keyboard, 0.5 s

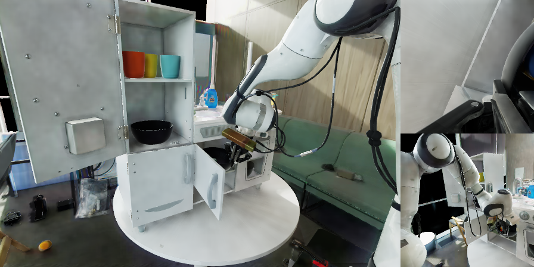R 154 384 825, -23 96 18, -79 -29 55, 5. Camera 629, 1 29 96, 100 -3 0

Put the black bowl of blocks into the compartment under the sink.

> a1 w3 x5
